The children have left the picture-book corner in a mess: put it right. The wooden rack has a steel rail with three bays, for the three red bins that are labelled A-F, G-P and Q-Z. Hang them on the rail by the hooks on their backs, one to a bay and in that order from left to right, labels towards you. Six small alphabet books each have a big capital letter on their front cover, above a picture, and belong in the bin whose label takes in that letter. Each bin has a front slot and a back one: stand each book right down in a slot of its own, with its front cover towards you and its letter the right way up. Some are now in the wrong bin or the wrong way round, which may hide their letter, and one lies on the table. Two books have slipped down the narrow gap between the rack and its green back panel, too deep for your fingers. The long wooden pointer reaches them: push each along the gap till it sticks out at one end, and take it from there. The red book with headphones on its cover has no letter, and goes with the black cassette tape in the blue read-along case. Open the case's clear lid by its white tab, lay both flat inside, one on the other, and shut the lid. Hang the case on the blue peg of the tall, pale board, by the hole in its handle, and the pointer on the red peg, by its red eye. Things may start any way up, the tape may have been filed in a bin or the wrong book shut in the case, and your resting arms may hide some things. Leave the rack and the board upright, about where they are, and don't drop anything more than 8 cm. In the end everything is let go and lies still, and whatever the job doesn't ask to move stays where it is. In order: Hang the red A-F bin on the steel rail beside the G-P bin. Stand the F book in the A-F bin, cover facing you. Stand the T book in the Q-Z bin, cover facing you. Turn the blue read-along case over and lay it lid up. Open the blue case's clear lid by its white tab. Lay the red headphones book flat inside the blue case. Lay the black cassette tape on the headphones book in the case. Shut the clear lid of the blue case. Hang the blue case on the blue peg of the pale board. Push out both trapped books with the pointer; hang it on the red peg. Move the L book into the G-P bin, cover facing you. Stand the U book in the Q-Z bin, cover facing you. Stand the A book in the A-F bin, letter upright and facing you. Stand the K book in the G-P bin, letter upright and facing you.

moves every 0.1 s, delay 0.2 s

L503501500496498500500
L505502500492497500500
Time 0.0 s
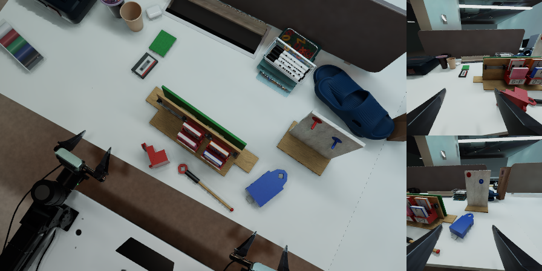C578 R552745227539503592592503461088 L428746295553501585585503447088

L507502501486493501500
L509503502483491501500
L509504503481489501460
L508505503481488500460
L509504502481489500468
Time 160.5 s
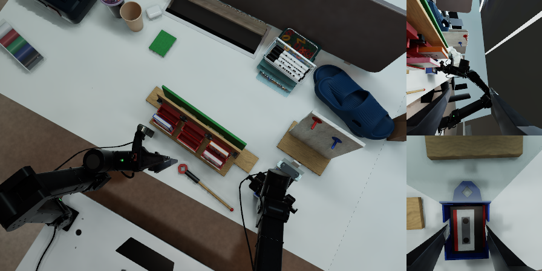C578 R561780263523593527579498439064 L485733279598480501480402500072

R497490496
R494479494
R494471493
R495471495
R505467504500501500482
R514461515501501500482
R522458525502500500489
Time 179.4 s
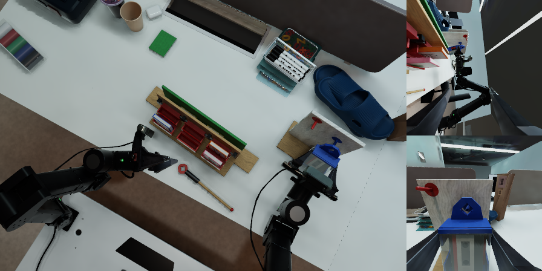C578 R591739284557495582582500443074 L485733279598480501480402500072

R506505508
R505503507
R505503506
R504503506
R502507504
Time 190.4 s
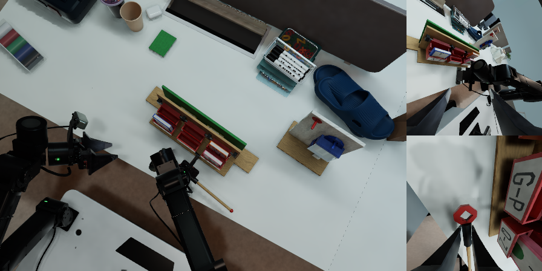C578 R493776273516597520561474575016 L447722283590542514543424450072

R501497499
R501497499
R501497499
R501497499
R501497499
R501497499
R501497499
R501497499
R501497499
R501498499
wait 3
R507491498503502502490
R513484497506504506490
R523472494510506510490
R529465491513508513490
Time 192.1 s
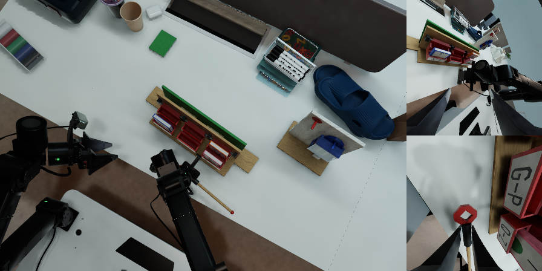C578 R495773271515596523562473573016 L447722283590542514543424450072

R532460490514508514490
R531459493515508515490
R531460497515508515490
R531459500515508514490
R530459505515507514490
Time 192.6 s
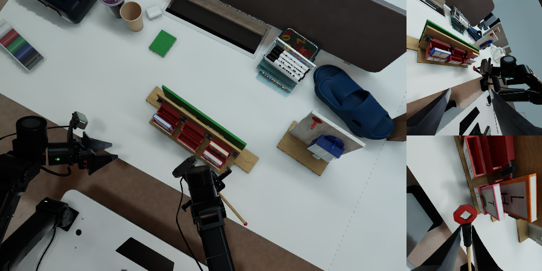C578 R511754267500590543579473556016 L447722283590542514543424450072

R530458508515506514490
R530458513515506514490
R529456518516507514490
R529454525516507514490
R529454528516507515490
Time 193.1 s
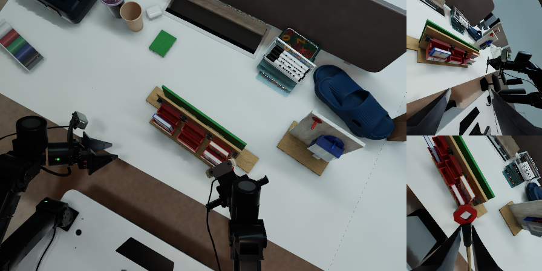C578 R528735270491578562590480538016 L447722283590542514543424450072

R529455532516507515490
R528457534516507514490
R524461532515506513490
R521466528513505511490
R514475519510503509490
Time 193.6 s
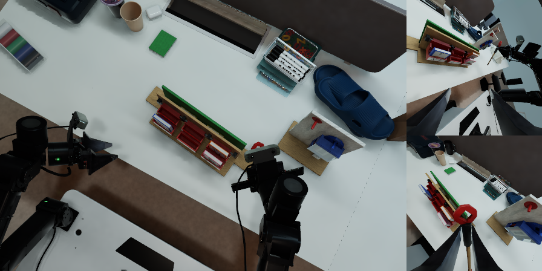C578 R543715283487559580598493521016 L447722283590542514543424450072

R509482513507501506490
R503489508505500504490
R500494506503499502490
R499497504
R499498504
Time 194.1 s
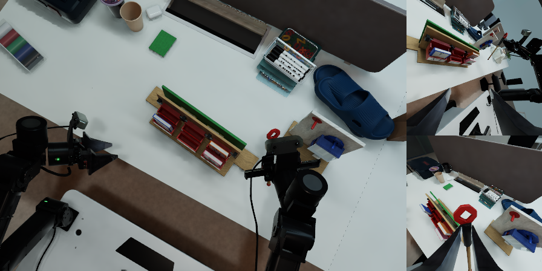C578 R547709288487551585599499516016 L447722283590542514543424450072

R499498503
R499498503
R499498503
R499498503
R499498503
R500498503
R500499503
hold
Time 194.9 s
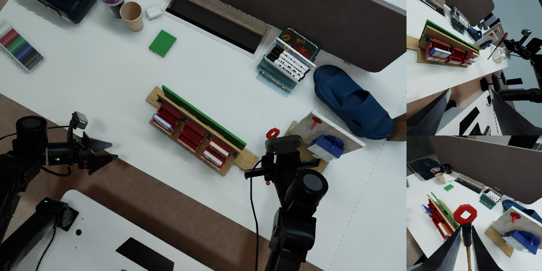C578 R547708288485550585599500517016 L447722283590542514543424450072

hold
hold
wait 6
R492493504503501500490
R483486508505503500490
R476482512508505500490
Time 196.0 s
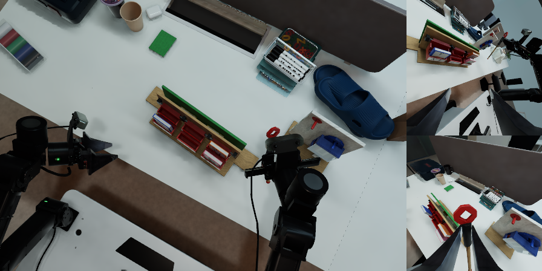C578 R546708289485549586599500517016 L447722283590542514543424450072

R474481514509506501490
R476482515510507501490
R475484516510507501490
R474485516511508500490
R475486516511507500490
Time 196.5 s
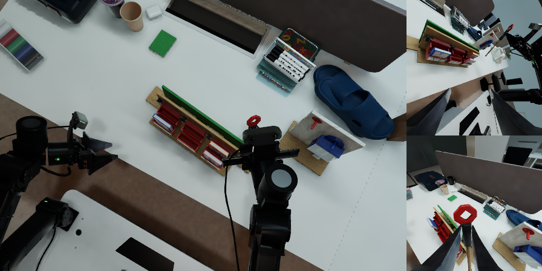C578 R533701296488538592599499513016 L447722283590542514543424450072

R476488517510508500490
R475490518511508501490
R474492518511508501490
R473493518512508501490
R473495519513509501490
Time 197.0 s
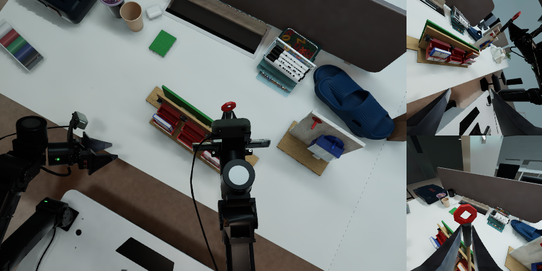C578 R516695304496521598600498505016 L447722283590542514543424450072

R477497516511509501490
R483502513511508501490
R488506510511508501490
R494505506508506500490
R500506502504504500490
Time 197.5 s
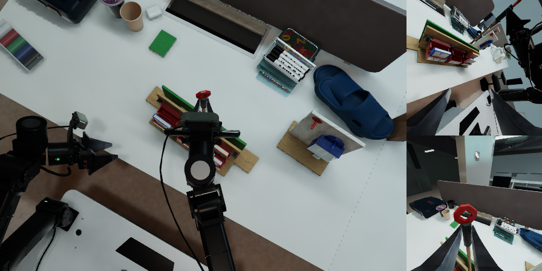C578 R503696312505503600600500495016 L447722283590542514543424450072

R504507500503504500490
R505512500502503500490
R504513500
R503508500
R503506500
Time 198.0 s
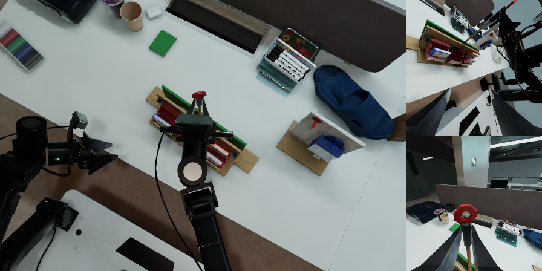C578 R502701313507499600600501493016 L447722283590542514543424450072

R503507499
R504510500
R504510500
R503510500
R503510500
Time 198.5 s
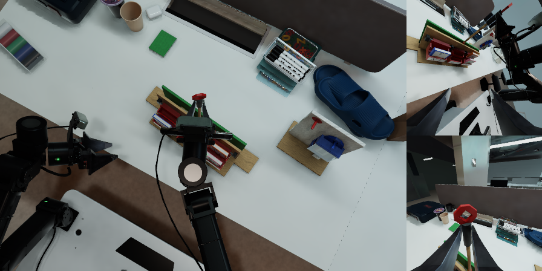C578 R502703313507498600600501493016 L447722283590542514543424450072

R503506500
R503503499
R503502499
R503502499
R503502499
